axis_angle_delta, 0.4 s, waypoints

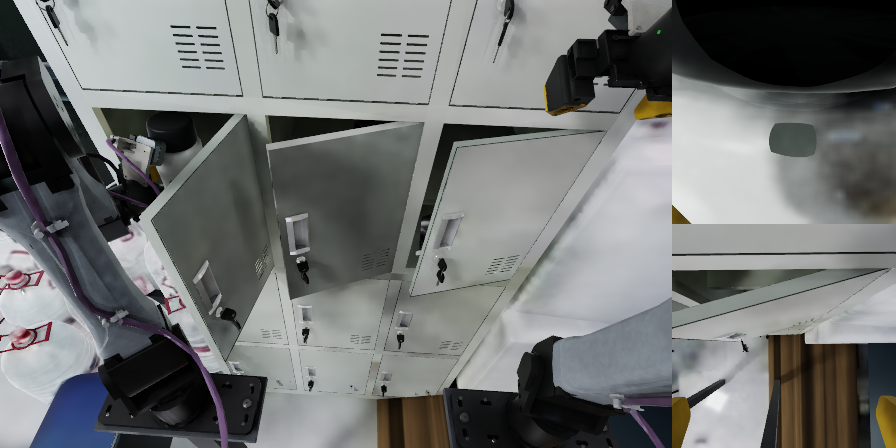R 275 -277 309, 48 -2 -88, -1 -100 1, 93. L 373 349 81, 90 -37 -25, -39 -92 -2, 81. Camera -143 25 525, 68 3 -73, 6 -100 2

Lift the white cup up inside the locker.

right position: 0.0 0.0 0.0
left position: -0.5 -1.7 1.2; rotation: -0.39 -0.40 -0.83 6.2; gripper: 6.2
